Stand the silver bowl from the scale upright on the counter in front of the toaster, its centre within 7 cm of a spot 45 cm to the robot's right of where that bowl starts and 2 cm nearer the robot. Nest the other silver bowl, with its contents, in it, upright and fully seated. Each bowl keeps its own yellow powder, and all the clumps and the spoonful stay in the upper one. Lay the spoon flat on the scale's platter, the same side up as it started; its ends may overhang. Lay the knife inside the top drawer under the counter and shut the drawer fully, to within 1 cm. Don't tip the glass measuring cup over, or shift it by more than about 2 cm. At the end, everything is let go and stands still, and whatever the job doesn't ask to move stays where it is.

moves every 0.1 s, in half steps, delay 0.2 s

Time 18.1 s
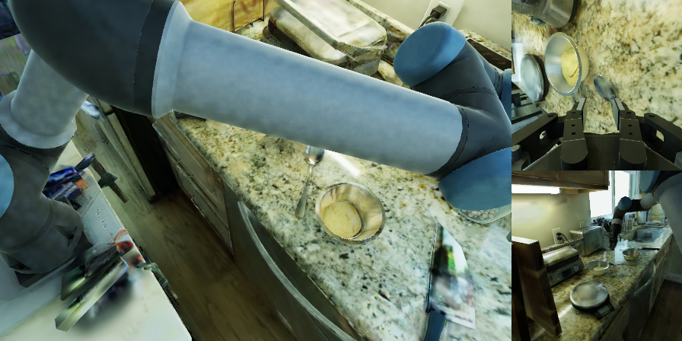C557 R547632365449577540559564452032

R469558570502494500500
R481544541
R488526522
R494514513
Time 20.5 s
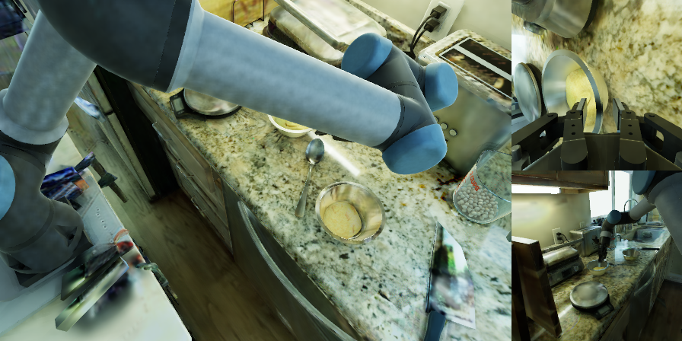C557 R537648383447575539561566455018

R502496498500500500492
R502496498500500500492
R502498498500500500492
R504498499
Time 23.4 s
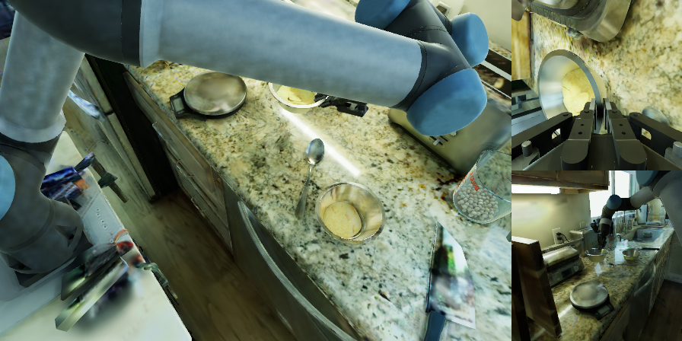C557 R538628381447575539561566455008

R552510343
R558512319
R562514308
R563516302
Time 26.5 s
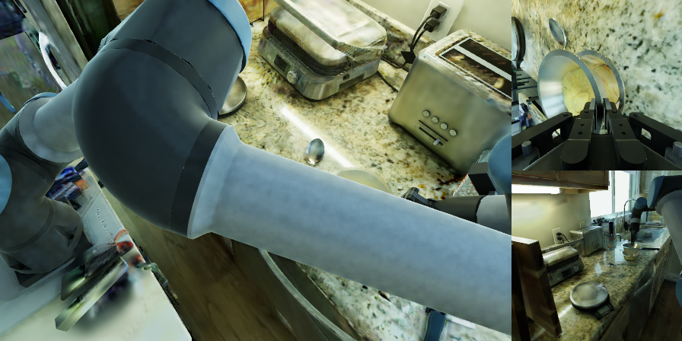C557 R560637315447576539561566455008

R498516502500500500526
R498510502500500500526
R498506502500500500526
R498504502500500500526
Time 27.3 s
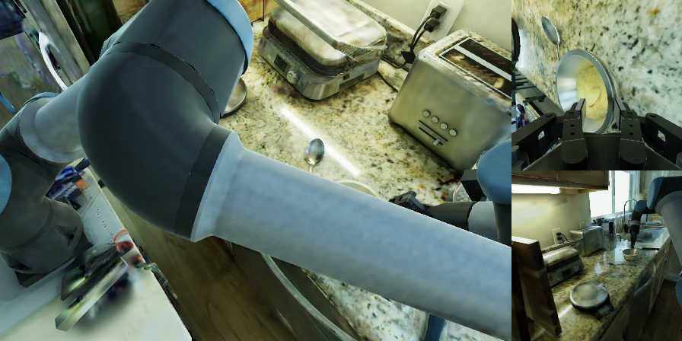C557 R560640315447576539561566455034

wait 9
R511480494
R522460488499498496500
R510454504494494487500
R494454521490490478500
R459468562482482464500
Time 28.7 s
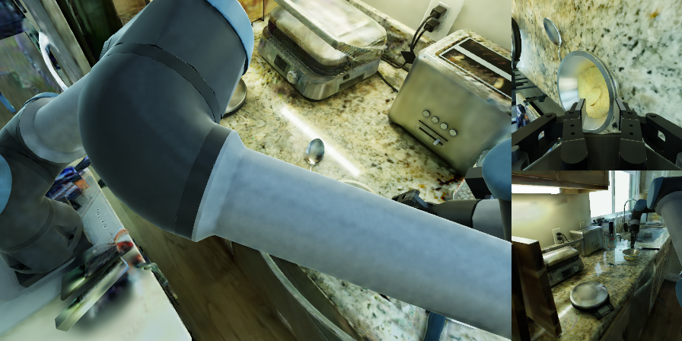C557 R561637315448576538562565455034

R428480595476476451500
R401492625470470442500
R384500642467468435500
R372506652464466431500
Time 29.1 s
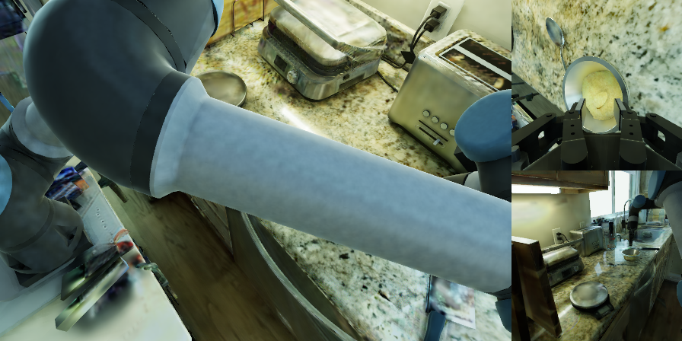C557 R557633323458586528574551456034

R367508657464466429500
R375534643467470435500
R388558627472472442500
R417576591479480458500
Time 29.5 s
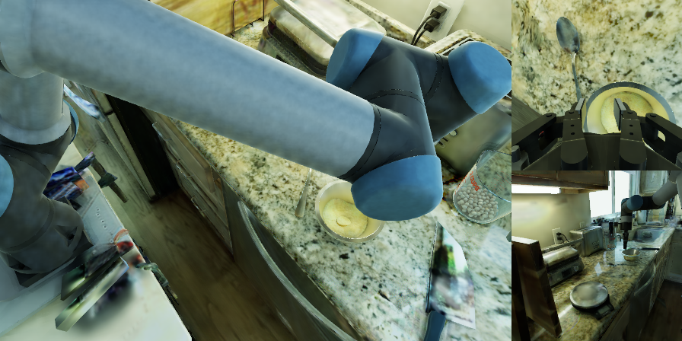C557 R541635344485599508592517464034

R443586559487488471500
R466568533493492484500
R479548515495496491500
R489528506
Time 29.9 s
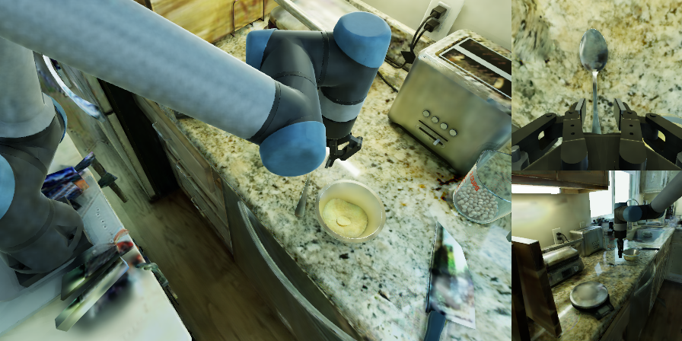C557 R533643352498600501595502469034

R492518501
R494512499
R494510499
R494508499
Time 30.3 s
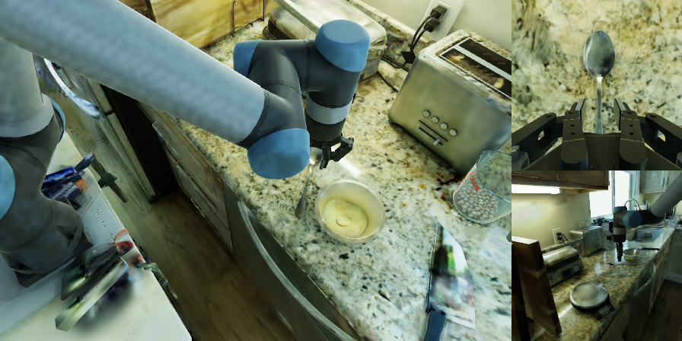C557 R532646353501600500595499470034

R496506499
hold
hold
hold
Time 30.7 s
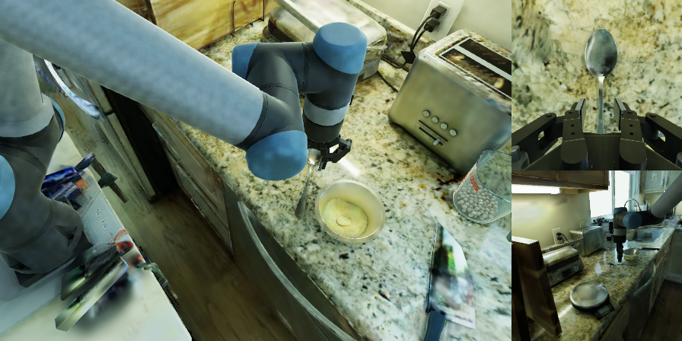C557 R532647353500600500595500470034

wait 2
R504518499
R504536499
R504550499
R504556499
R502544498
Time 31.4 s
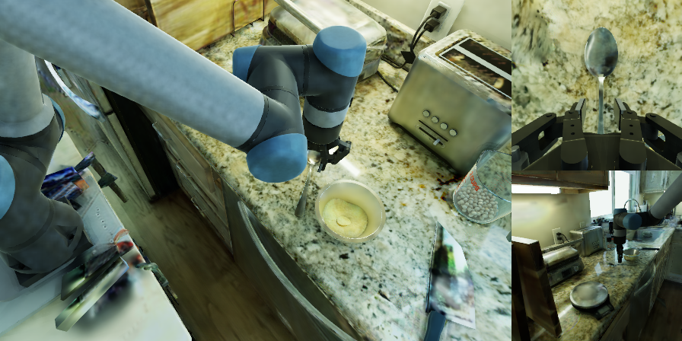C557 R532650353500600500595500470034

R502530498
R500516498500498500466
R500508498500498500466
R500504500500498500466
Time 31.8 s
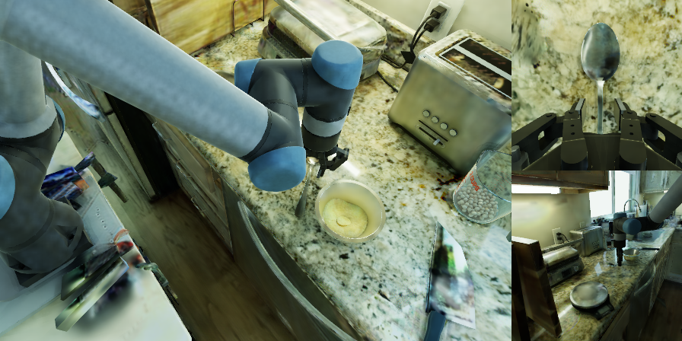C557 R532654353500600500595500470034

hold
R500502500500500500479
R500500500500500500493
R500500500500500500493
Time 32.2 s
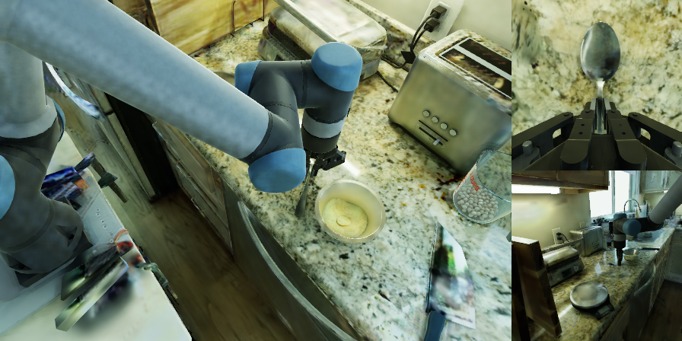C557 R532655353500600500596500471007

R500500500500500500493
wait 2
R500500500
R500500500
R500484500
R500466500
R500434500
R502406498
R504398499
R504400499
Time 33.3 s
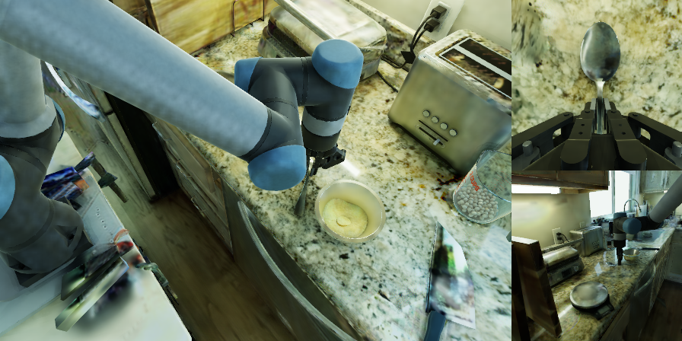C557 R532651353499600500596501471007

R504424499
R506446499
R506464499
R506476499
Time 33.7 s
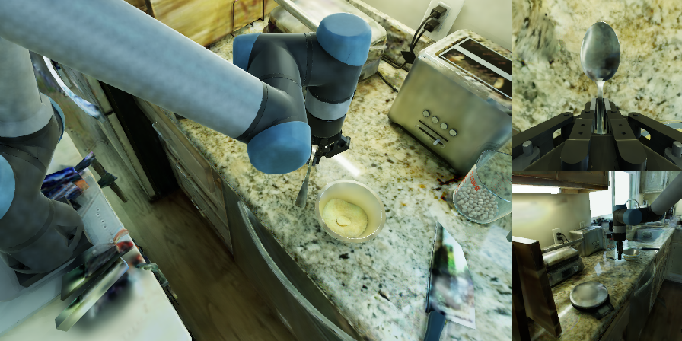C557 R531642353499600500596501471007

R506482499
R506484499
R506488499
R504490499
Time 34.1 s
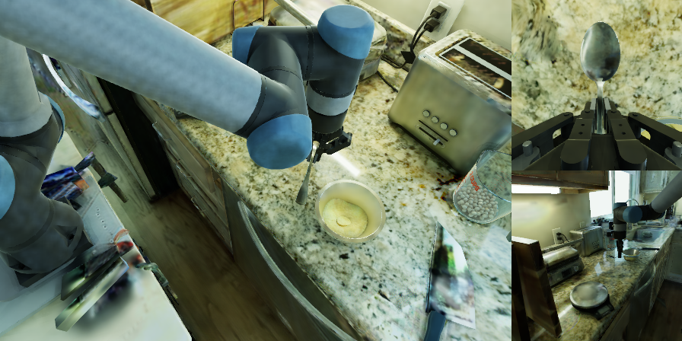C557 R532640353499600500596500471007

R502494498
hold
hold
hold
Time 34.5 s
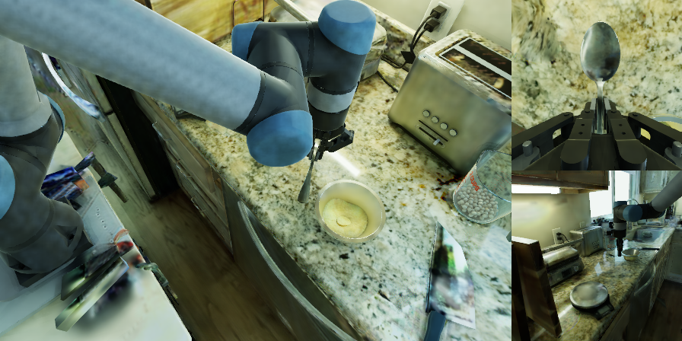C557 R532638353500600500596500471007

R500504500
R500504502
R500504502
R500504502
R500504502
R500504502
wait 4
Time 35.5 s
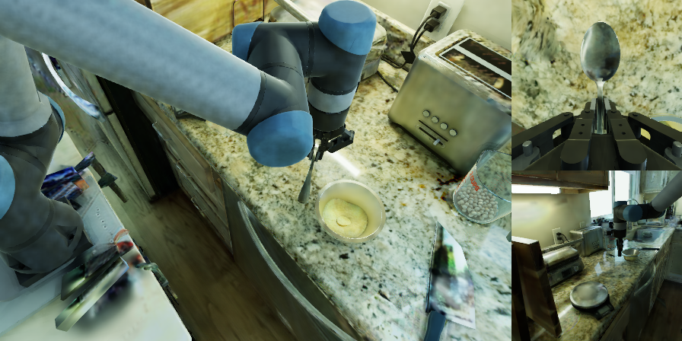C557 R532639353500600500596500471007

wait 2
R488498512
R475498526
R447498558
R420496587
R395494613
R377494633
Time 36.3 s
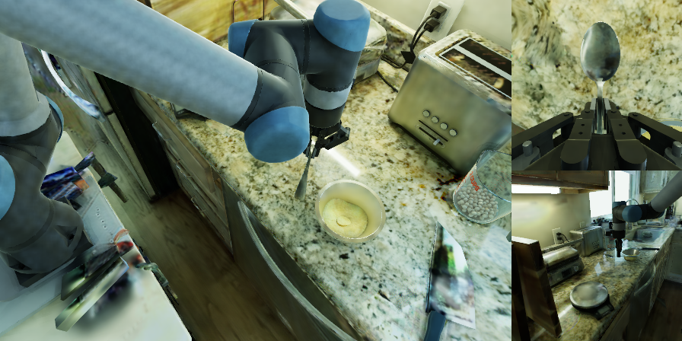C557 R529639357500600500596500471007

R367494643
R362494650
R359494652
R357494654
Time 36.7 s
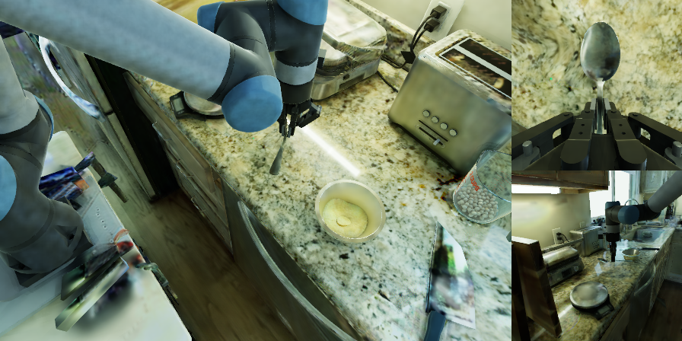C557 R515638374500600500596500471007

R355494653
R355494653
R355494653
R356494651
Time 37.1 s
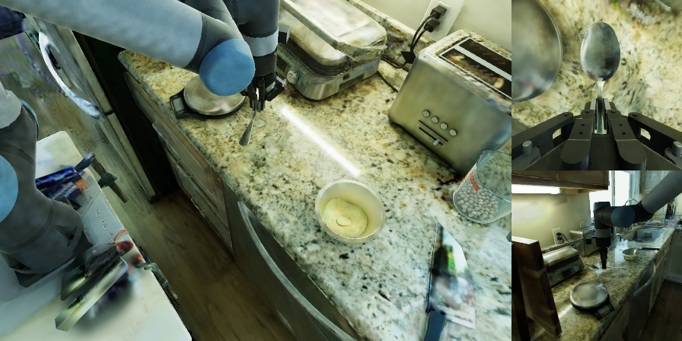C557 R498638393500600500596500471007

R368502637
R381510623
R413528588
R443544559
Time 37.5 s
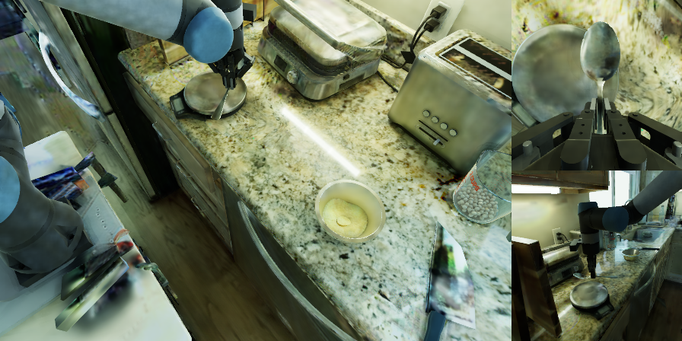C557 R482638411500600500596500471007

R468548533
R483550515
R491538505
R494528499
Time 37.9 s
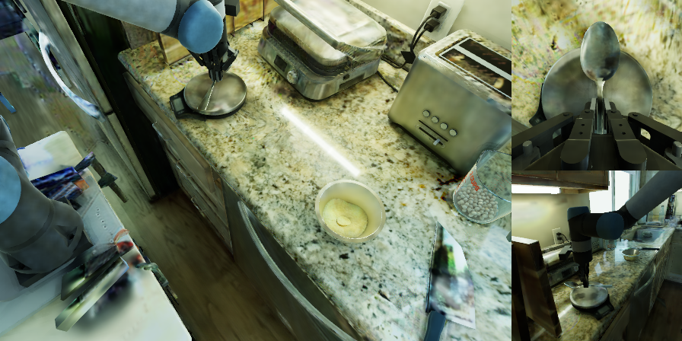C557 R475643418501600500596499471007

R496518497500500502521
R496510497500500502521
R496506497500500502521
R496504497500500502521
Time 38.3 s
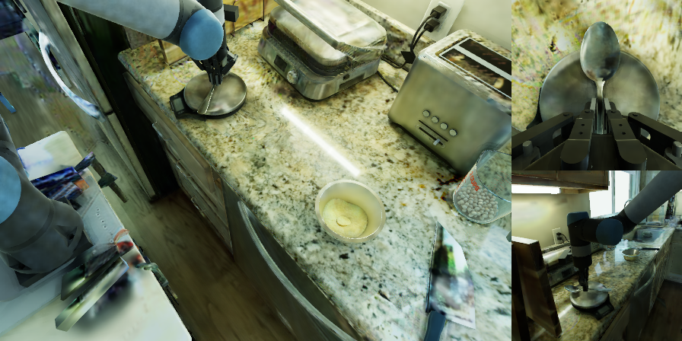C557 R475645418500600500596500471011

R496504497500500502512
R496504497
R498502498
hold
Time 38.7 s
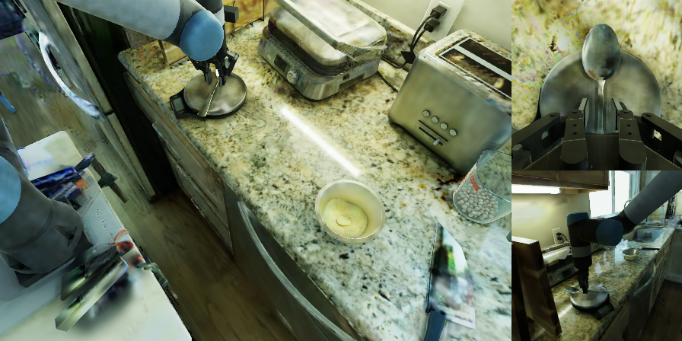C557 R475645418500600500596500471028

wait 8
R498472500
R494446499500498498500
R465434490503480496500
R436430483503464492500
R399448472504440490500
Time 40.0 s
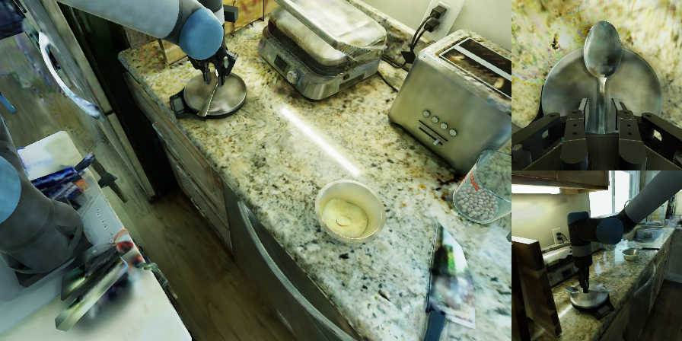C557 R474642418499600500596501471028

R370468465506424489500
R351484459506412487500
R341494456506406487500
R335504455507404485494
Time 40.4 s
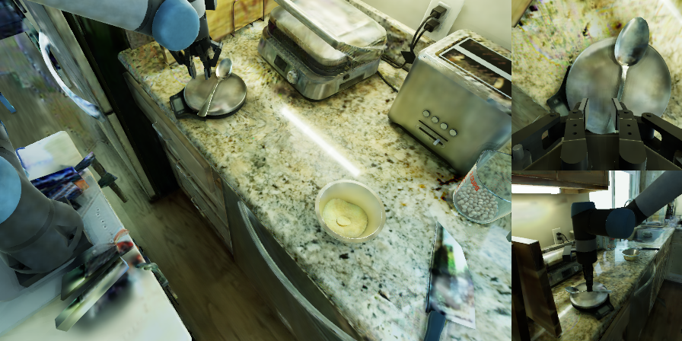C557 R462637414503600502600497496028

R333510454507402483494
R337534455510406477493
R343556458513410472490
R376578466515430470500
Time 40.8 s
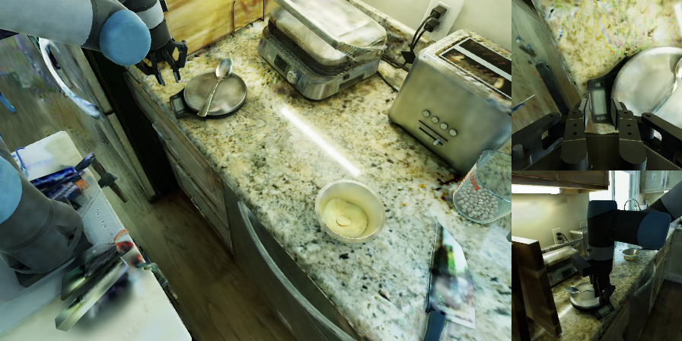C557 R442637409507599507593491535023

R409592476517450471500
R444602484519470471500
R467608490519482473500
R483620495519492473500
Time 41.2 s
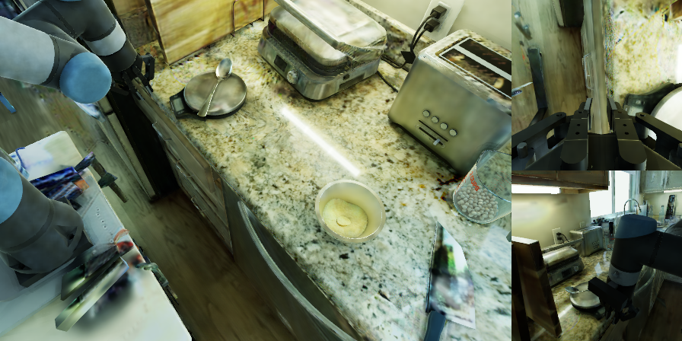C557 R428649405517597518577475559018

R492630497519496475500
R496634499518498477500
R498634500516498478500
R498624500513498484500
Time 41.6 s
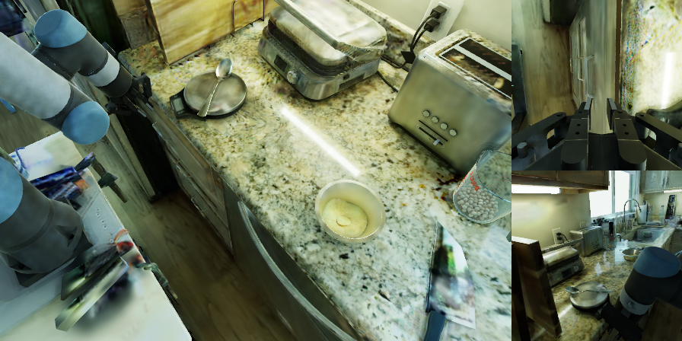C557 R428664406527593526573463558018

R500614500511500486500
R498582498508500491500
R498554498505500495500
R498530500
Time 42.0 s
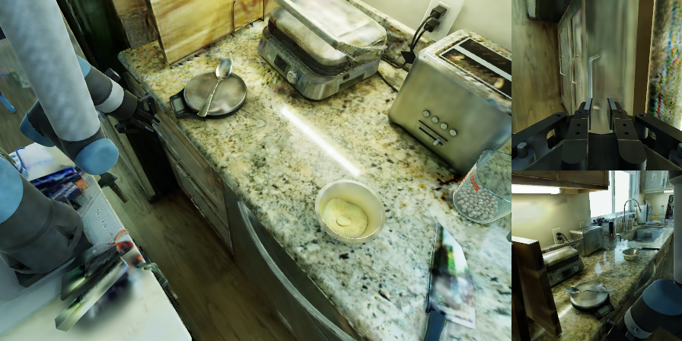C557 R428677406532590530570456556018

R498514500
R500506502
hold
hold
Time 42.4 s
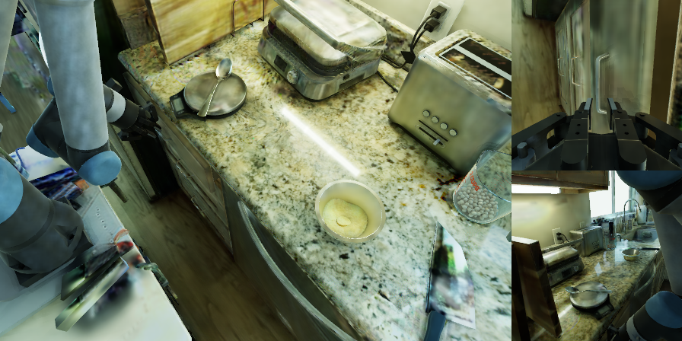C557 R428681405533589531570455556018

hold
hold
hold
hold
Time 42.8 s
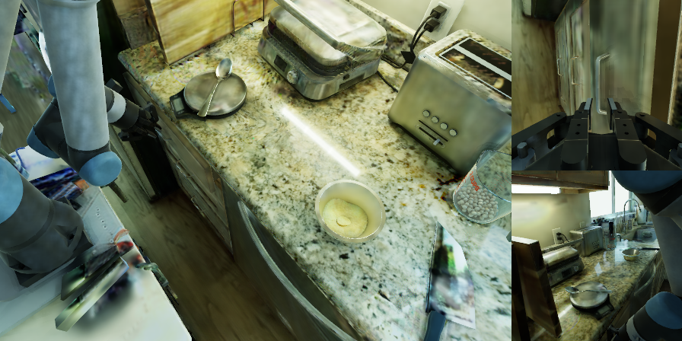C557 R428681406533589531569455556018

R504510503
R507522507
R509534508
R509542508
R507544505
R506542503
R504532501
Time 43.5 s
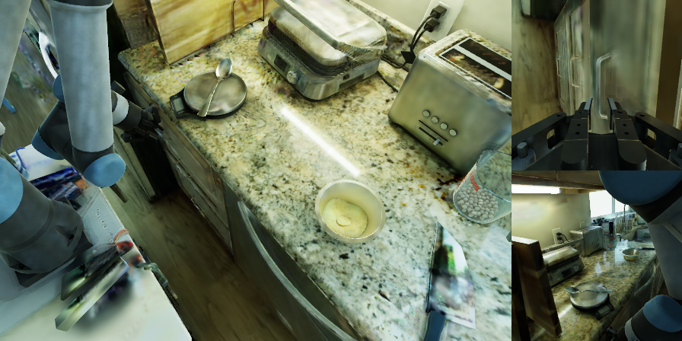C557 R429685407533589532569455556018

R502522500
R495512493
R490506488
R476502477498500502500
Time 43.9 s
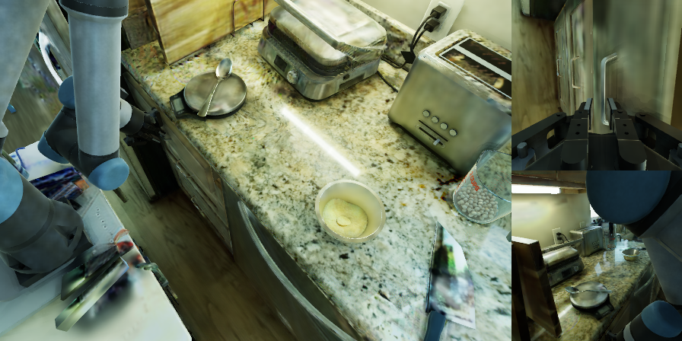C557 R429688407533589532569455556018

R463500467495500503500
R450498459495500505500
R444496451495500505500
R449474456495500505500
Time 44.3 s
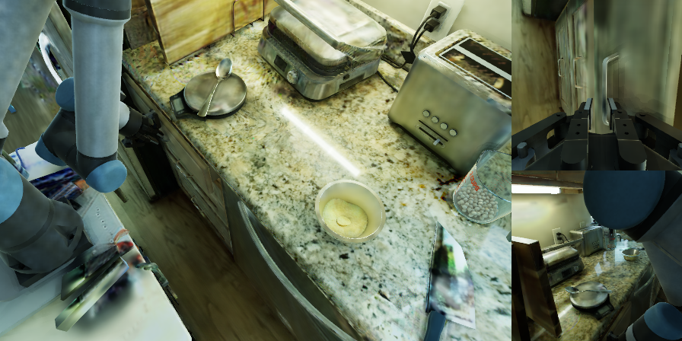C557 R426688405532589531570455556018

R454454459
R465424467496502501514
R472402475494502499514
R479392480494502497522
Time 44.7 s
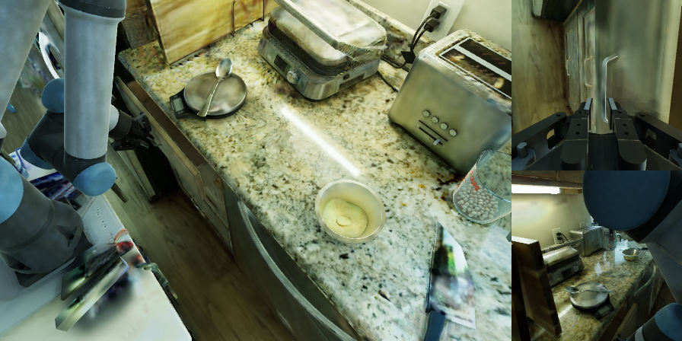C557 R420683400531590530570457557018

R485390483494504497522
R488416488494502497510
R492444488496502497508
R494468491
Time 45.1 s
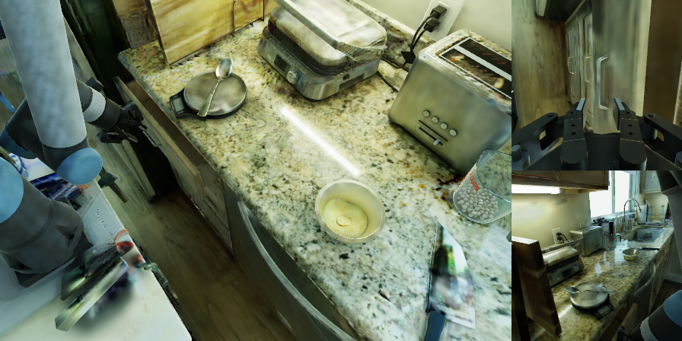C557 R418672399532591528570458557038

R495484493
R497494493
R499498496
R499500496
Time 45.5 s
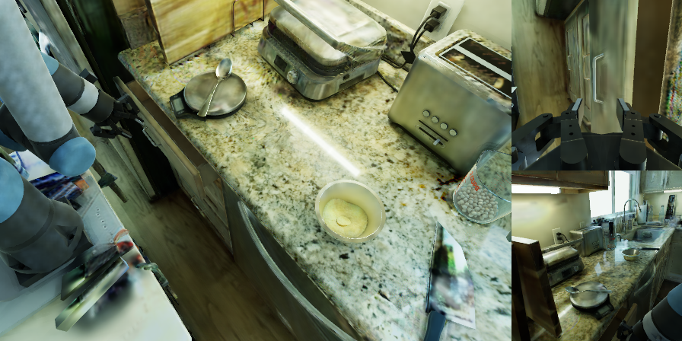C557 R418668398533591527570457557040

hold
hold
hold
hold
